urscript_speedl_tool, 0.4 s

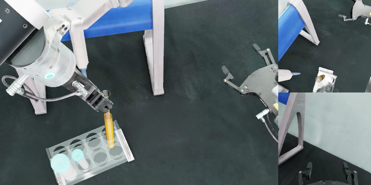R 215 645 358, -50 7 86, 81 -33 49, 70. L -69 538 231, 29 95 10, 68 -13 -72, 33. Camera 775, 0 91 41, 100 0 0

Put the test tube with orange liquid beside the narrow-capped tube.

speedl(in_tool([0.000, 0.000, 0.000, 0.00, 0.00, 0.00]), a=5) # right
rq_move(0) # right
speedl(in_tool([0.007, -0.029, 0.032, -0.01, -0.14, -0.21]), a=5) # left
rq_move(115) # left
